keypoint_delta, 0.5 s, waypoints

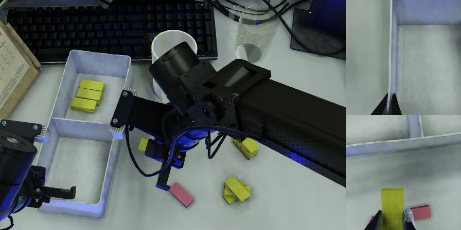R 1 621 309, -36 92 16, 25 -7 97, 19. L -196 651 264, 7 83 56, 99 0 -13, 2. Camera 711, 4 86 51, 100 -4 0

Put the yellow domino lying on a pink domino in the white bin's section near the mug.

R413483589486490516479491494 L500500500495500500504500499
